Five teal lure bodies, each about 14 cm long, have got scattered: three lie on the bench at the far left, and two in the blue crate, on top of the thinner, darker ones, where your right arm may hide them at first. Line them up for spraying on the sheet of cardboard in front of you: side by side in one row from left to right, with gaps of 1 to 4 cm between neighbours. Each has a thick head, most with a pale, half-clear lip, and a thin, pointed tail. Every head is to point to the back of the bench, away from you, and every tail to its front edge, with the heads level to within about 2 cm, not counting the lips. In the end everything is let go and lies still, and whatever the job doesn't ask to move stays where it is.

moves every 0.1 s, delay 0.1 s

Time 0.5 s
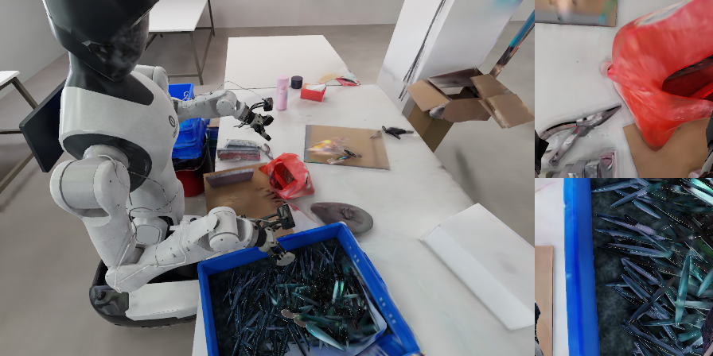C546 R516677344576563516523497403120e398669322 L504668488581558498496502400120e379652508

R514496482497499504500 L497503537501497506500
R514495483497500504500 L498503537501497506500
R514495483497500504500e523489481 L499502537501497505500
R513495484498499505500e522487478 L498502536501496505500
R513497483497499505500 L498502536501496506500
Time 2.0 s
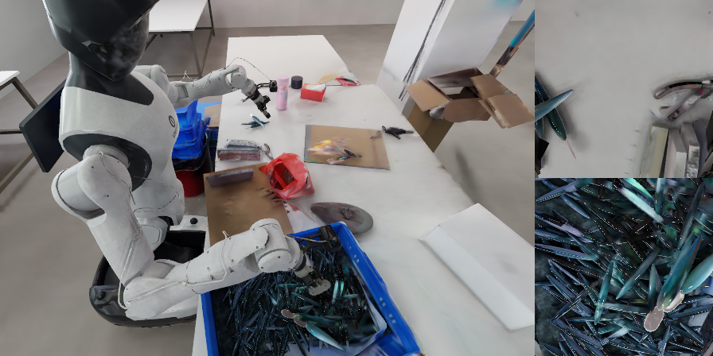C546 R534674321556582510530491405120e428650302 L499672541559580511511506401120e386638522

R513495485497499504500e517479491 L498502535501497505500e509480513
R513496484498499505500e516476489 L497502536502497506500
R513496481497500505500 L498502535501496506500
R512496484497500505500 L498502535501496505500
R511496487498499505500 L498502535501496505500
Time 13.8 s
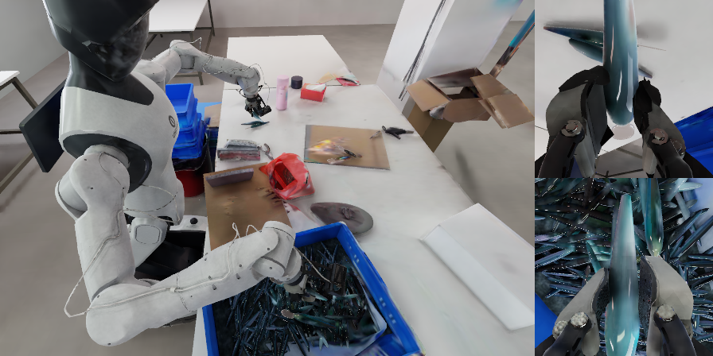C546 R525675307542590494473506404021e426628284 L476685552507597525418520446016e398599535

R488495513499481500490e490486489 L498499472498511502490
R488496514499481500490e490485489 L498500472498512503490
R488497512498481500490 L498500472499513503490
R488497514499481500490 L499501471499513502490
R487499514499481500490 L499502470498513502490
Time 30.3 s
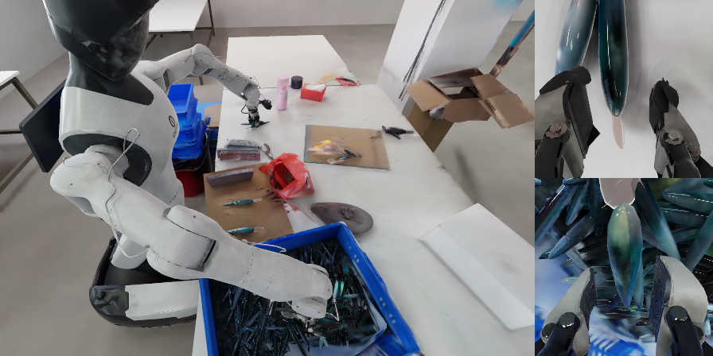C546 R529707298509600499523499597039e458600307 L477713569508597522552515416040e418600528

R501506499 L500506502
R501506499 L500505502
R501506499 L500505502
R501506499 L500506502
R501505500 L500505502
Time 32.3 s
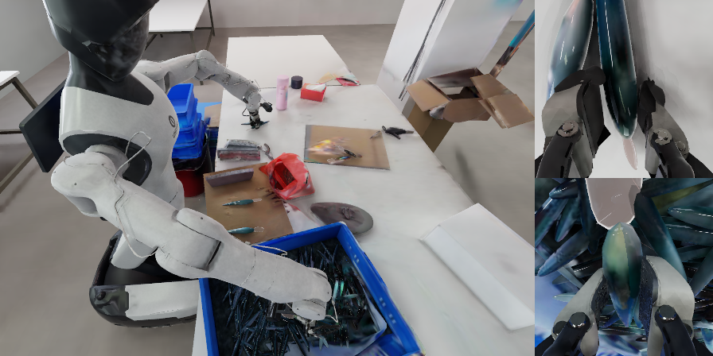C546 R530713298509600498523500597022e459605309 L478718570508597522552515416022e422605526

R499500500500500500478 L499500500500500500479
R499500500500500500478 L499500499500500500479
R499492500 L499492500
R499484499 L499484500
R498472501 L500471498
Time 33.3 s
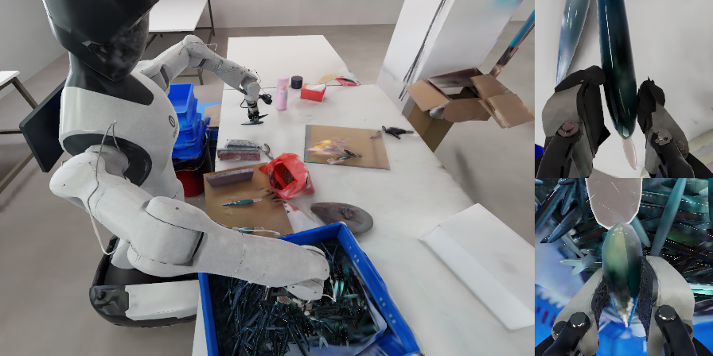C546 R525694305508600498523500597022e454587304 L477699563507597523552516416022e411593532

R486471521 L501471472e476497507
R488474519 L502474474
R493486510 L502485485
R498495503 L502494496
R498500498 L500498501
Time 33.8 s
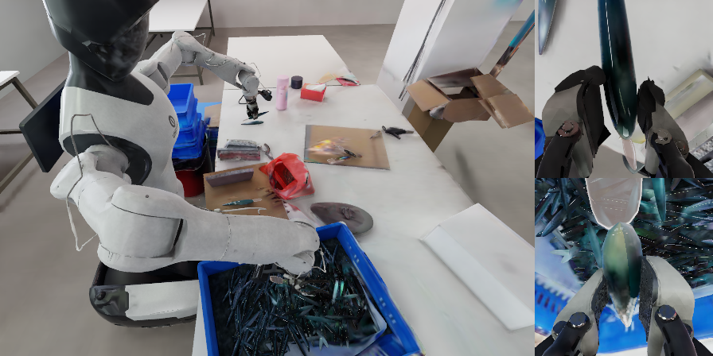C546 R520683314509600498522500597022e449577301 L477688551508597522551515415022e402590534

R499500498
R499500498
R499500498 L500499502
R499500498 L500499502
R499500498
R499500498
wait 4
R497491505500502500490 L499495488500503501490
R493482511500504500490 L498490476500506501490
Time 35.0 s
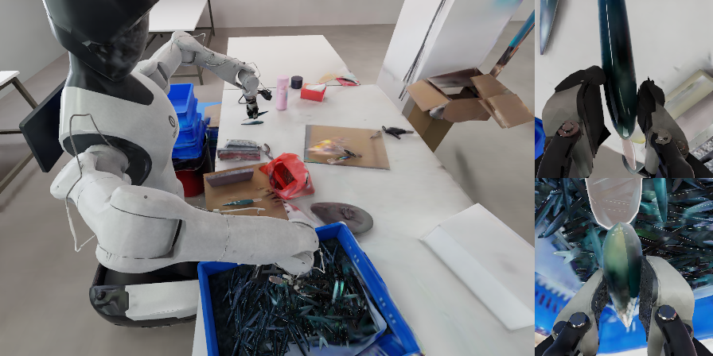C546 R519682314508600498523500597022e448576301 L476688551508597522551515415022e401590534

R490479519502508500490 L499492468499512503490
R489481523502512500490 L498496468499517505490
R490486522502514500490 L499499471499519505490
R491491520503514500490 L499499474499520505490
R491494518503514501490 L499500477499520505490
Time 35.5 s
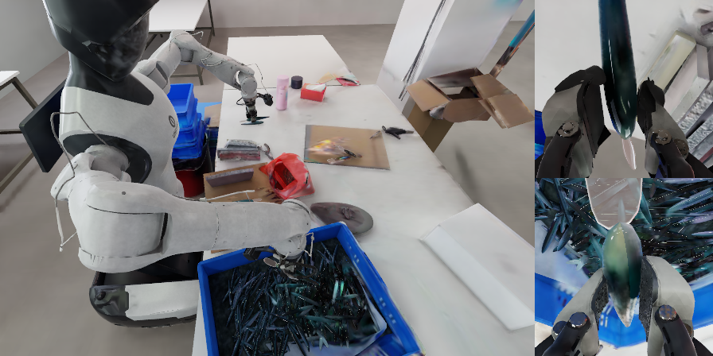C546 R514675322507600498543499590022e445572299 L475685538507598520527517405021e401589534

R492495518502514501490e499495503 L499501477499519505490
R492497518502513500490e500493505 L498502477499519505490
R491497516501513501490 L498502477499519505490e505502499
R490498516501514501490 L499502477499519505490e505503499
R491499518502514500490 L499503476498520505490
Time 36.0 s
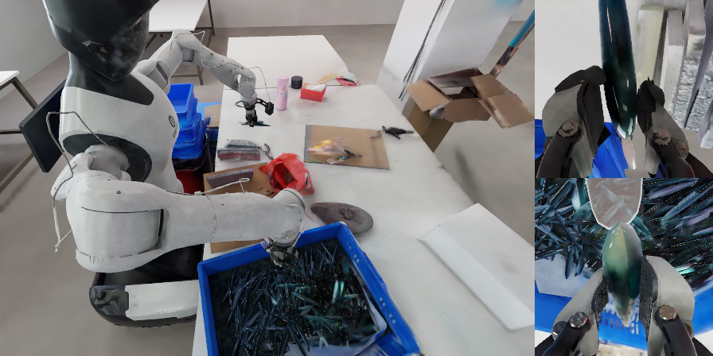C546 R509673330506600499566497575022e444571299 L474685527504599516492517402021e404588533

R490501518502514501490e502491509 L498503477498520504490
R490500516501514501490e504485515 L498503477498519504490
R491500515500514501490 L497503477498519504490
R491501514500514501490 L497503478499520504490
R491501515501514501490 L497503478498520505490
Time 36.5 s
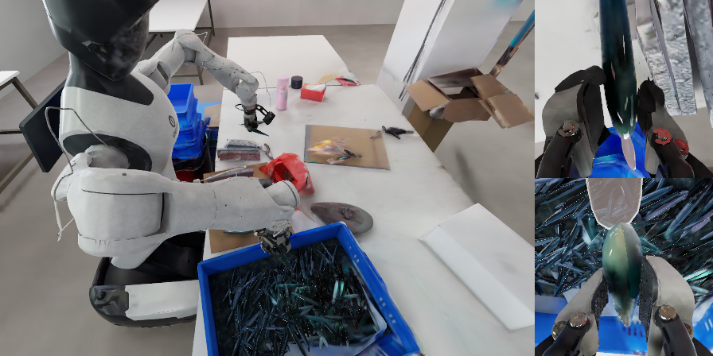C546 R504673338504600501584496554022e445567303 L474686516503599512458512410021e407588532

R490502515501514501490e504479526 L498503477498520504490
R491502514500514501490e504479529 L498504478498519504490
R491501512499514501490 L497504477498519504490
R491502513500514501490 L497504477498520503490
R491503514500514501490 L497504477498520504490
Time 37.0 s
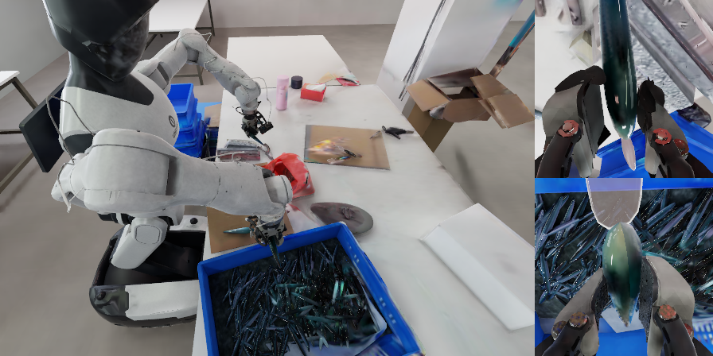C546 R499674346502600502596497529022e447560313 L473688506500600508429506430021e412587530

R491503515500514501490 L496504477498520504490
R490503515500514502490 L497503477497519503490e509504496
R491503514500514502490 L497503477497519503490e508505497
R491504514500514501490 L497504477497520503490
R490505515500514501490 L497504476497520503490
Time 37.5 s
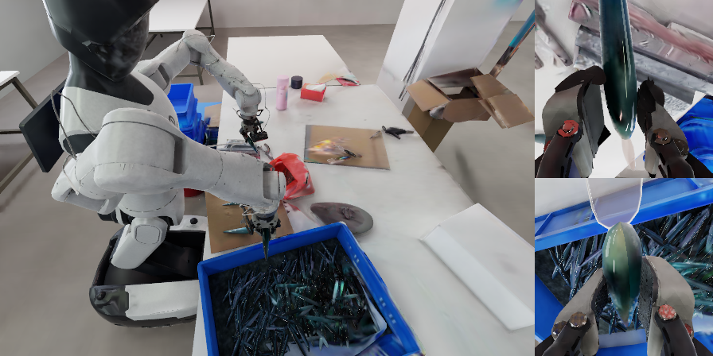C546 R495675353500600503600499502022e448557321 L472689495497600505409499458021e417587528

R490505515500514502490 L497503477497519503490
R490505516500514502490 L497503477497520503490
R490505516500514501490 L497503477497520502490
R490505517500514501490e504504503 L497503477497520502490
R490506516500514502490e505506501 L497503477496520503490
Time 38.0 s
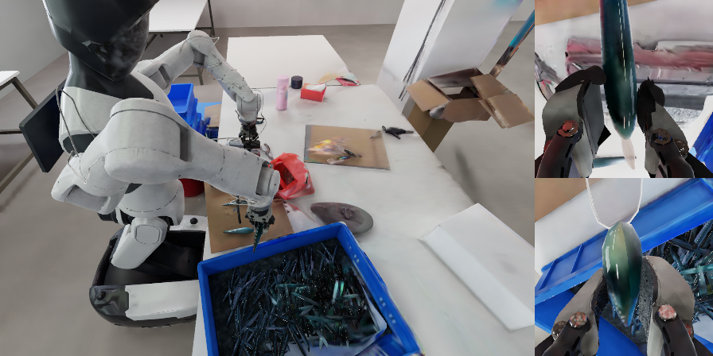C546 R490678360499600503597501474022e449556325 L471690485494600502400494493021e423587525

R489507517501514502490 L497503477496519502490
R490507516501514502490 L497503478497519502490
R489507517501514502490 L495504477496519502490
R490508516500514502490 L496504476496519502490
R489508516500513502490 L496504477496519502490
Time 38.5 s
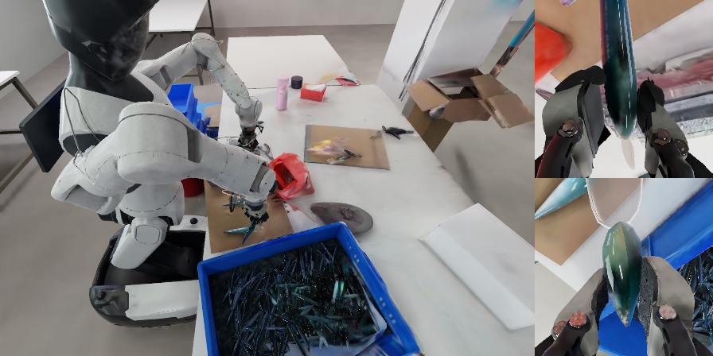C546 R486680367498600504587504450022e451558327 L471691475492600498403493524021e427589523

R490508516500514502490 L497503477496520502490
R490509516500514502490 L496504478496519502490e518488484
R490510516500514502490e508513499 L497503479497519501490
R490510515500514502490e509514498 L498503481497519501490
R490510516501514503490 L496504479496519501490e515492483
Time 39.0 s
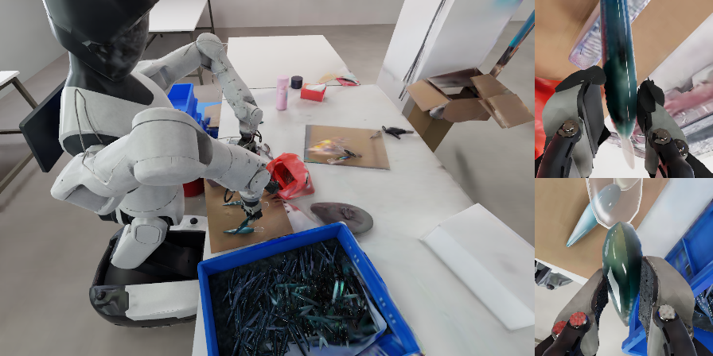C546 R481685374496600504568506427022e455562329 L470693463489599494420494560021e435587516

R491511515501514502490 L496504480496519501490
R492512514500514502490 L497504480496519501490
R492513514500514502490 L497505480496519501490
R493513514500514502490 L496506478496519501490e517487475
R493513513500515502490 L496506478496519500490e518483471
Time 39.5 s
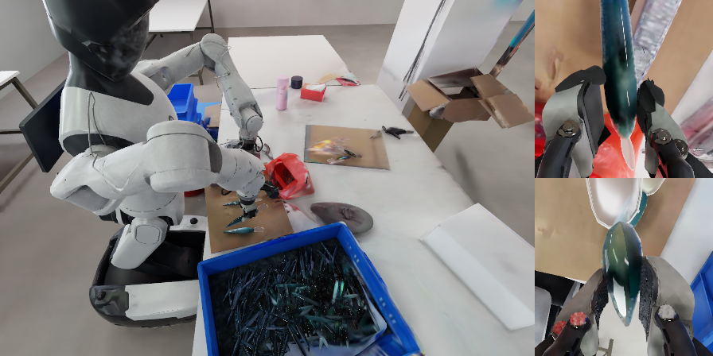C546 R477691380493600505546508411022e459569330 L469695452485598490445500584021e441585509

R493514513500515502490e509521496 L498505483497519499490
R493514513500514502490e509523495 L498506483496518500490
R492515513500515502490 L497508481496519500490e513494475
R492517514500514502490 L496511479496519500490e513497473
R491519515500514503490 L497512479496519500490
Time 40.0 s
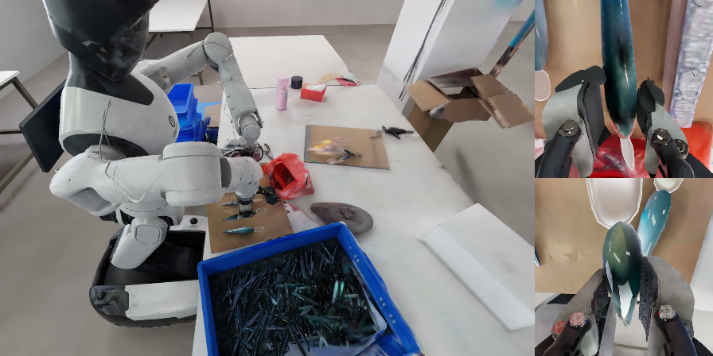C546 R473698386492599506519508402022e462578329 L469699442483598487477508597021e448581497

R492518513500509502490 L497514480497514500490
R493515511500504501490 L496514483498509500490
R495512509500503501490 L496512485498506500490
R497509507 L497509488499505500490
R498507505e502501510 L497508492
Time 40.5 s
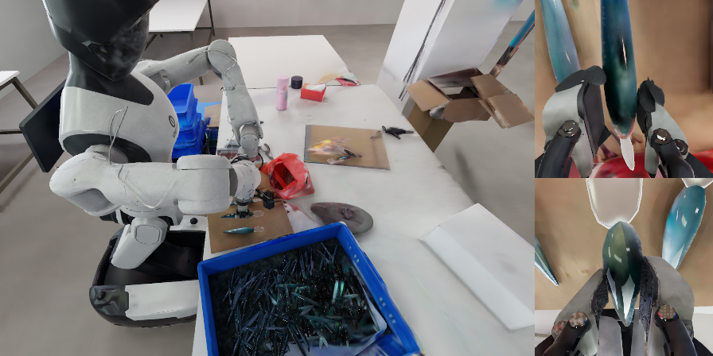C546 R470705391490599507507508401022e465586332 L468704434482597486497513599021e453584489

R498506504e501498511 L498508494
R500506501 L498508495
R501505501 L498507495
R500506502 L498506495
R499506502 L498506495
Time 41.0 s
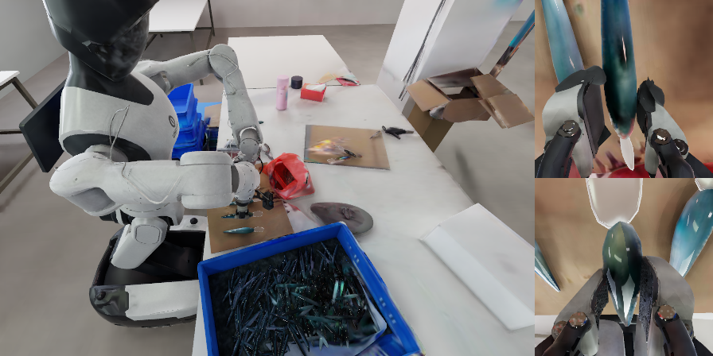C546 R469708392490599507506508401022e466587334 L468708431481597487498513599021e454587486

R499506502 L498506495
R499504502 L497504496
R499502501 L498502497
Re500497505 L498501498
Re500496505 L498501498
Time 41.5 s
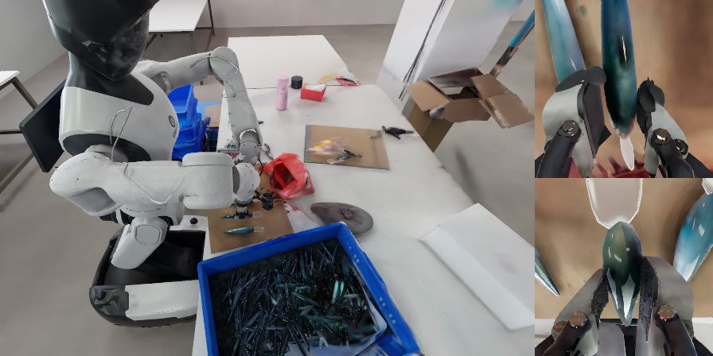C546 R469709393490599507506508401022e466588335 L468709430482597487498513599021e455588485

L498500498
L498500498
L498500499
L498500499
L498500499
L498501499
L498501499
L498500499
L498500499
L498500499
L498500499
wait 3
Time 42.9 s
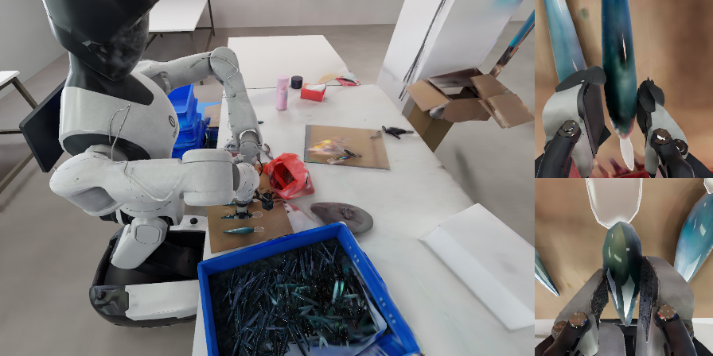C546 R469709393490599507506508401022e466588337 L467709430481597487499513599021e455589485

hold
R500506500 L500507500
R501511499 L500511500
R499510498 L500510500
R498508499 L500509501
R499508500 L501508501
R499509499 L500508501
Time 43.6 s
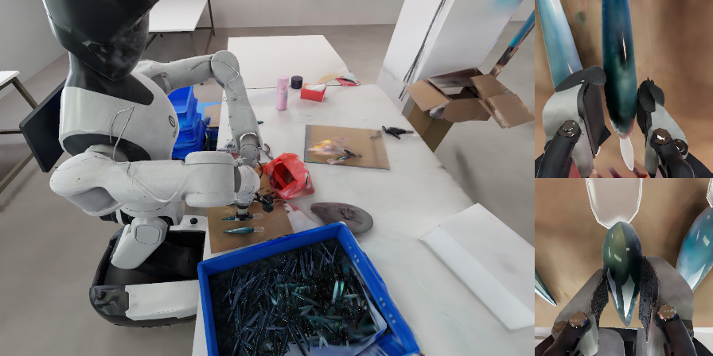C546 R469713393490599507506508401022e466590337 L467713429481597486498513599021e455591484

R499506499 L500506501
R499506499 L500506501
R499506500 L500507501
R499507499 L500507501
R499505500 L500505501
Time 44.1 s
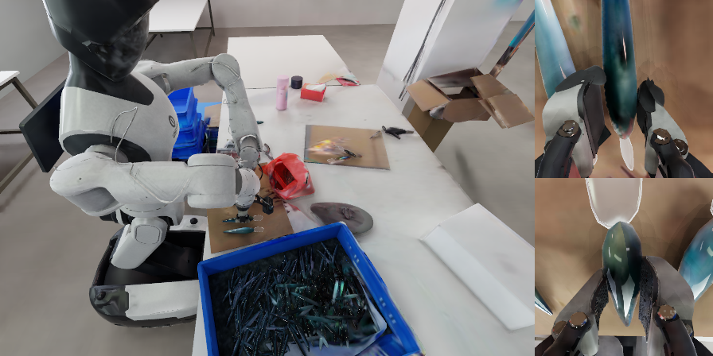C546 R469716392490599507506508401022e467592338 L467716429481597486498513599021e456593483

R499503499 L501503501
hold
hold
hold
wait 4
R500500500500501500519 L500500500500500500520
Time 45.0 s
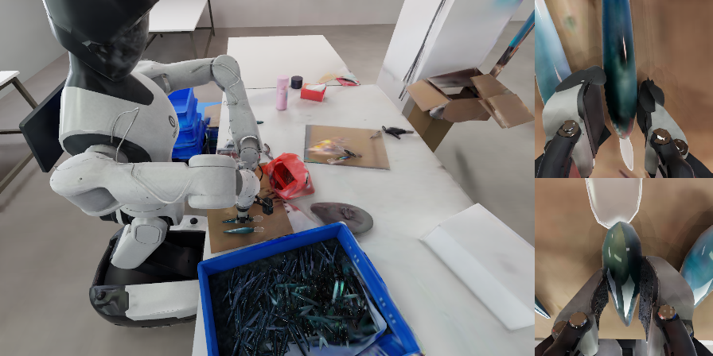C546 R469717392490599507506508401022e467593338 L468717430481597487498513599021e456594483

R500500500500501500519 L500499500500500500520
R499499500500500500516 L500499500500500500517
hold
R499486500 L500485501
R500474500 L500472502
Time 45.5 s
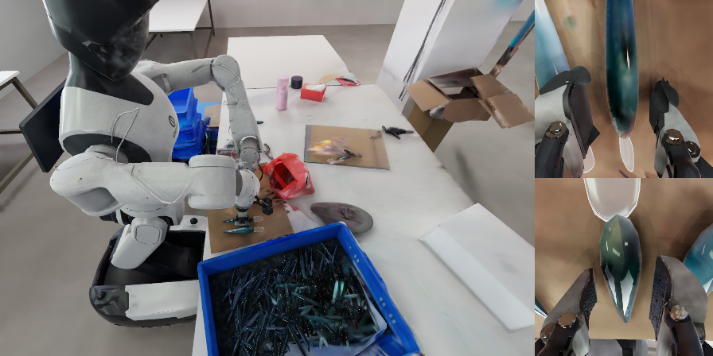C546 R469716392490599507506508400040e467592338 L467716430481597487499513599040e455593484

R504458500 L503461517500499500500
R505448497 L503456531500497500500
R513445490500501497500 L505457542502492499500
R518447483500500496500 L504460544503489499500
R520460479500500497500 L503471536503487499500
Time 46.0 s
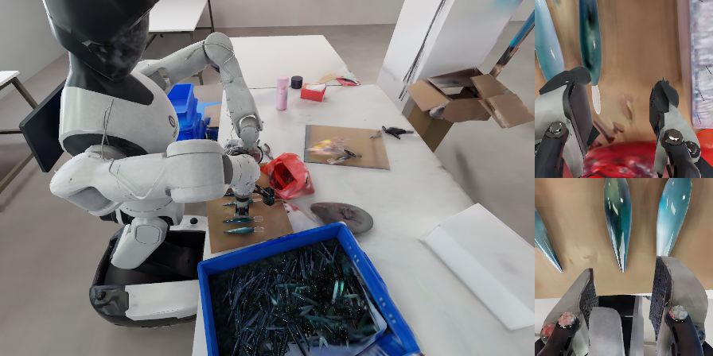C546 R471695389491599507506507400040e462577331 L468697443481597487492512599040e449579495

R522471477499501497500 L503481526503485499500
R517480480499501497500 L501488519503487499500
R518483481500500496500 L502490521503486499500
R518486478499500497500 L501490524503482499500
R521488474499501497500 L502491527504480499500
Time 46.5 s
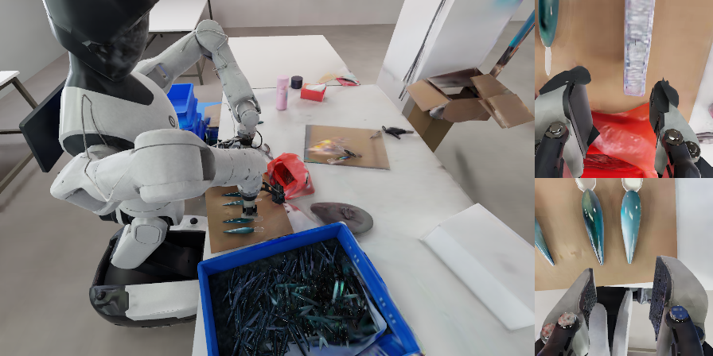C546 R481683378497600506507506400040e456567323 L468689456486598489467506594040e440572506

R522489474499501496500 L501493527504481499500e484490513
R522491473499501496500 L501494527503481498500e485488509
R522492474499501496500 L502495529503481498500
R523493473499501496500 L502497529503481498500
R523493474499501496500 L501498529503480498500
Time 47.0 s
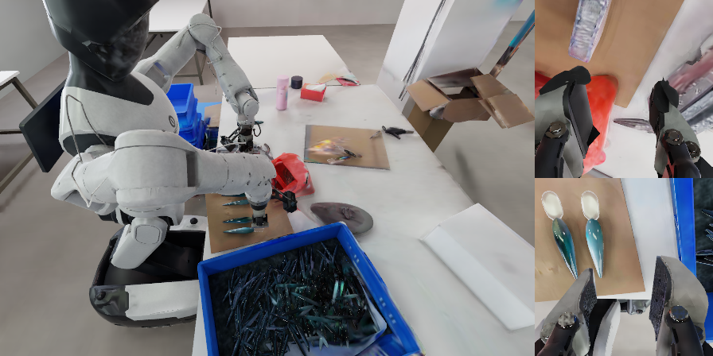C546 R491679365503600504507504400040e452564317 L469686469492599491436502577040e431569513

R522493474499501496500e494502486 L500499528502480499500e488489504
R520493475499501496500e494503485 L501500528502481499500e491486500
R518494479499501497500 L503500531504481498500
R516495482499501497500 L502501529502480497500
R514495484499501496500 L502502528501480497500
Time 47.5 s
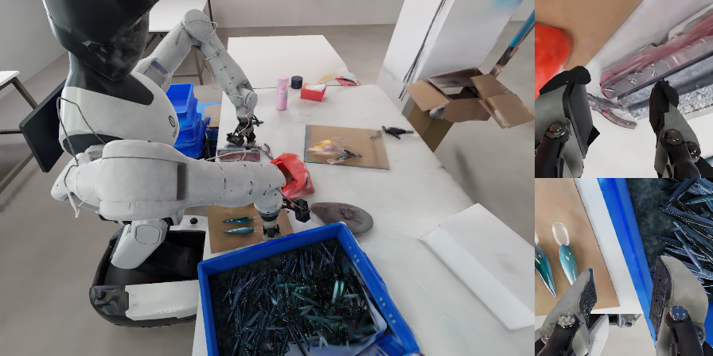C546 R501676354509600502507501400040e449564312 L469686482497600493415501553040e426567517

R512496485499500496500 L501503528501480498500e490496504
R511496487499500496500 L502503528501480498500e492495503
R510496489499501496500 L502502530502481497500
R509496491 L502503529501481497500
R508497491e497503493 L501503528500480498500
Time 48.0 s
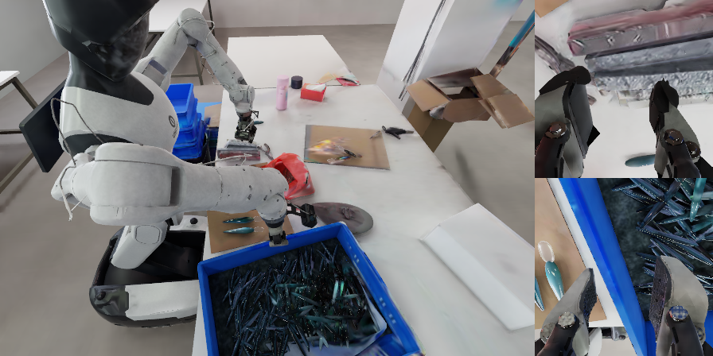C546 R507675347516599500506499400040e448563310 L470688497504600496402505517040e419567521

R505498494e498503494 L502503528500480497500
L502503529500480497500
L501503529500480497500
L502503529500480497500
L502503528499480497500
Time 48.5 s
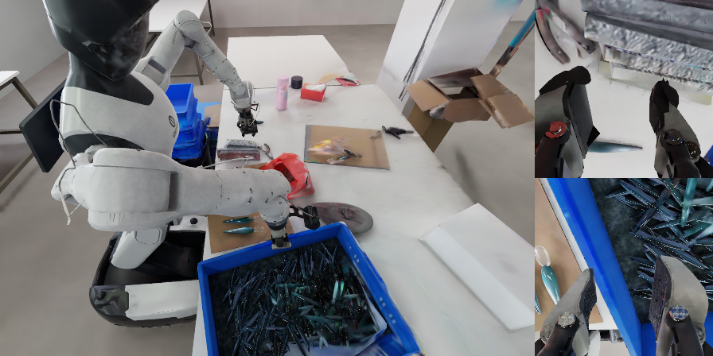C546 R508674345516599500506499400040e447564309 L471690511510599499402510481040e412569526

L502503528499480496500
L501503529499480496500
L501503528499481497500
L502503528498481496500
L502503528498480496500e483515510
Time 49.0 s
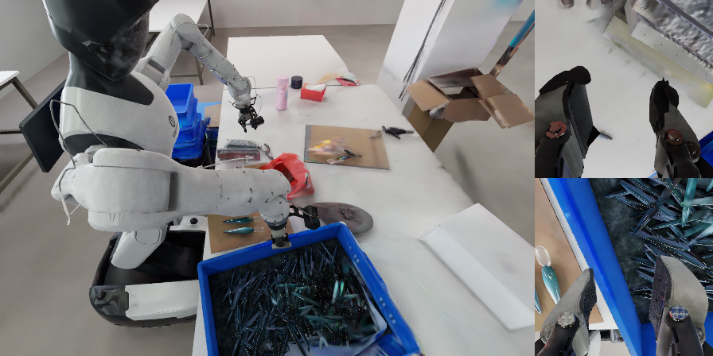C546 R508674345516599500506499400040e447564309 L471691525516599501416515448040e406573529

L501504529498480496500e483516509
L502504527497480496500
L501504528497480496500
L501505529498481496500
L500506528497481496500
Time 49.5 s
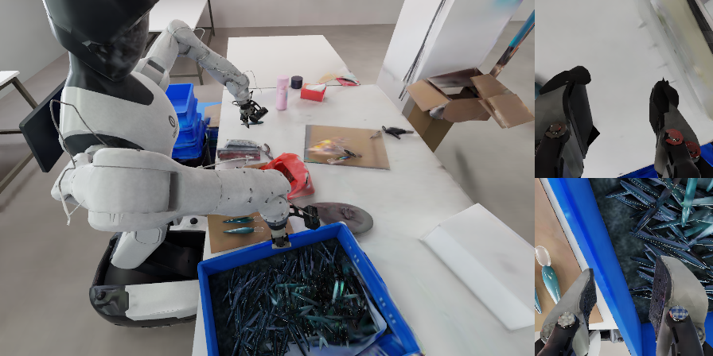C546 R508674345516599500506499400040e447564309 L472693539522597504440517422040e400580533

L500507527497481496500
L501507528497481496500
L501507527496481495500
L500508528496481495500e496513503
L499509528496481496500
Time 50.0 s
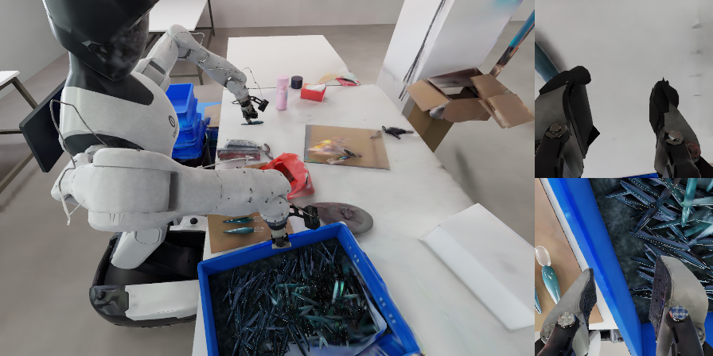C546 R508674345516599500506499400040e447564309 L473696553528596507472516405040e398584534

L500510528496481496500
L500511529496481496500
L500513531496484496500
L499513530498488497500
L497510521499493499500
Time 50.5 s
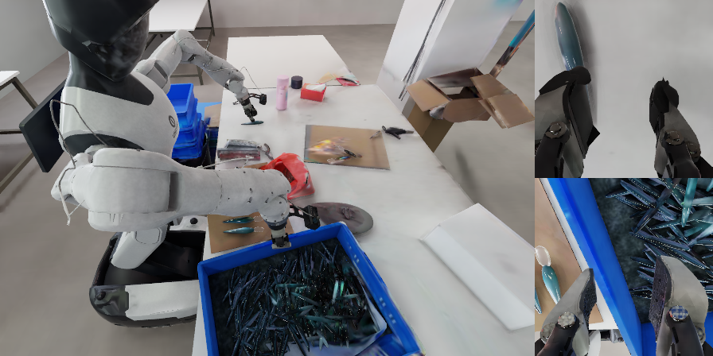C546 R508674345516599500506499400040e447564309 L474701567534594509504508400040e402588534

L498508515499496500500
L500508514
L500507514500498500500
L499506511
L500505508
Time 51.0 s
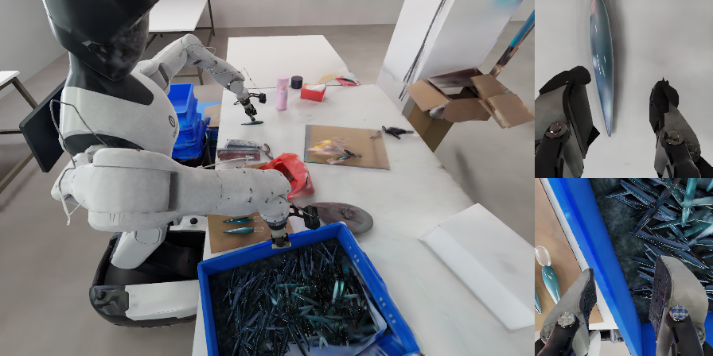C546 R508674345516599500506499400040e447564309 L474705575534593511511507401040e408592532

L501504506
L500504505
L500504505
L500503505
L501503506
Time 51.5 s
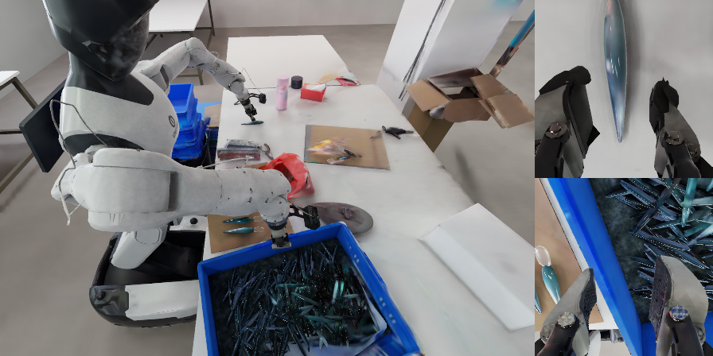C546 R508674345516599500506499400040e447564309 L474707578534593511511507401040e411594532

L501502504
hold
hold
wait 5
L500503500
L501506500
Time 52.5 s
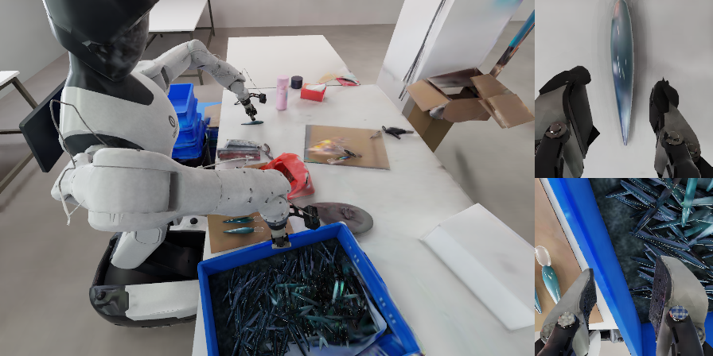C546 R508674345516599500506499400040e447564309 L474708580534593511511507401040e412596531

L500506501
L500506501500499500500
L501507502
L501507501
L501507501
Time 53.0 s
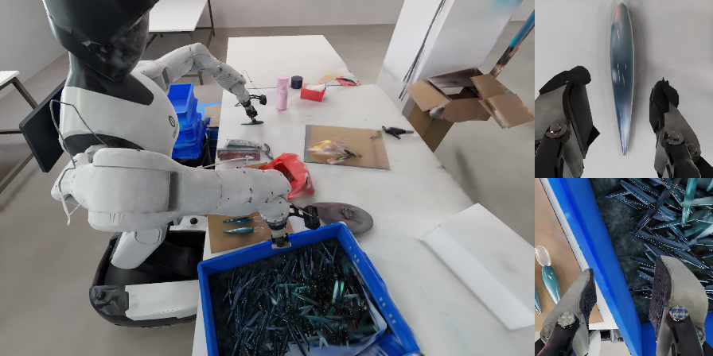C546 R508674345516599500506499400040e447564309 L475711580534593511512507401040e415598530

L501507501
L501505501
L500505501
L501506501
L501505501
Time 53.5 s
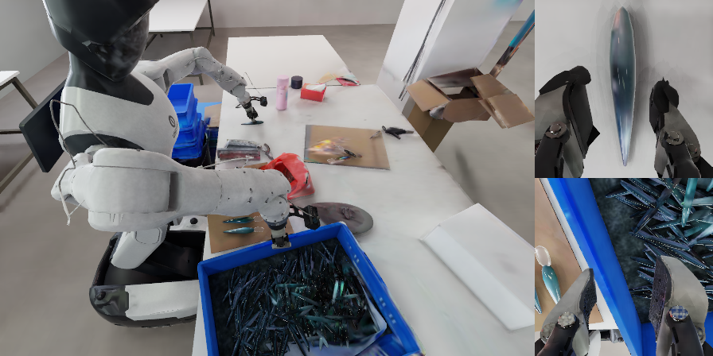C546 R508674345516599500506499400040e447564309 L476714580534593511512507401040e417601529

L501505501
L502506501
L501505500
L501505501
L501506501
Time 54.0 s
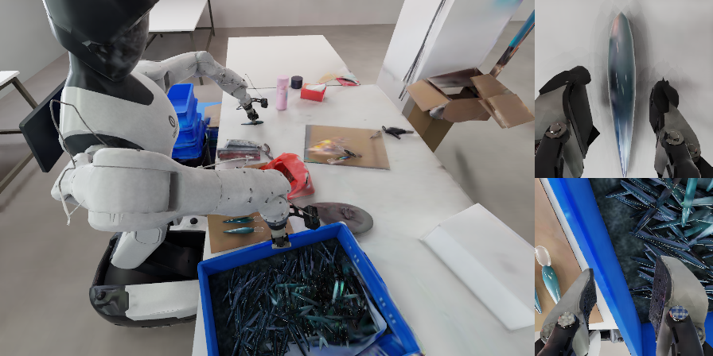C546 R508674345516599500506499400040e447564309 L477716581534593511512507401040e418604528

L500505501
L499502501
hold
hold
hold
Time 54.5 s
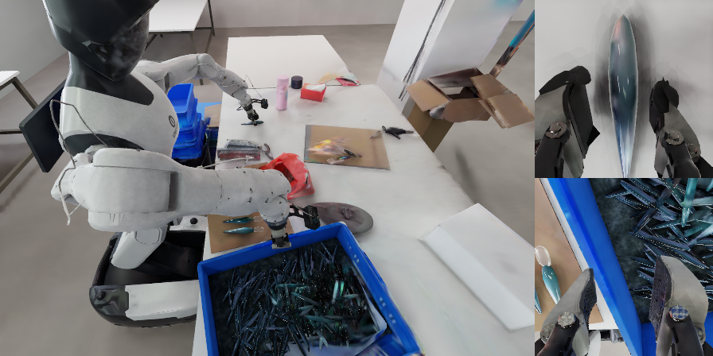C546 R508674345516599500506499400040e447564309 L477717581534593511512507401040e419606527

L500501500500499500460
L500501500500499500460
L500501500500500500473
L500500500500500500482
L499500500500500501482
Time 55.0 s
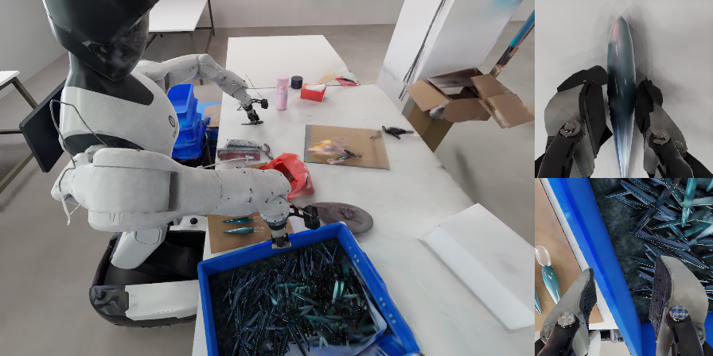C546 R508674345516599500506499400040e447564309 L477718581535593511513507401019e419606527

L499500500500500501482
L500492500
L500484500
L500472498
L499464493
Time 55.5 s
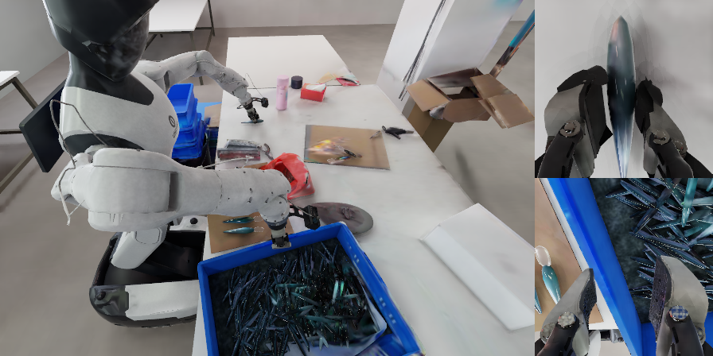C546 R508674345516599500506499400040e447564309 L477715580534594511512507401019e419604528

L502460481
L502460473
L504463467e451485513
L503466468499500497490e449499511
L506470469498500496490
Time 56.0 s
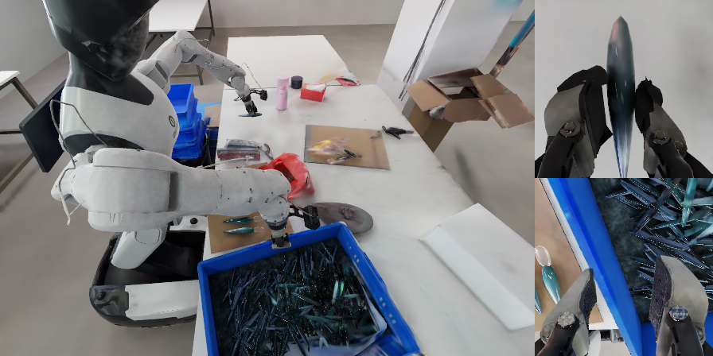C546 R508674345516599500506499400040e447564309 L475696571532594512512509401019e400589534

L505473471498500497490
L504484484
L505493493
L502499499
hold
